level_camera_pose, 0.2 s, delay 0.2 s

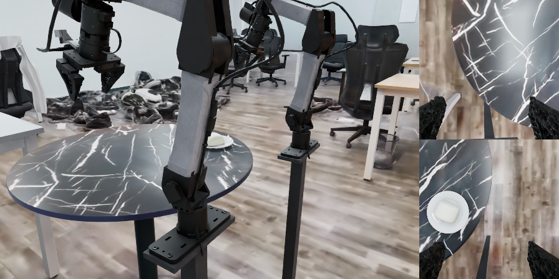R 129 121 1285, -37 90 22, 60 5 80, 82. L -272 124 720, -29 92 27, 60 -4 80, 81. Camera 413, 0 32 95, 100 1 0
R532530571463590522560505580082 L432531430471592527560496580081

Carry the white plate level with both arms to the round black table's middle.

R528548573456589492552533579058 L447545458494590543558469575058
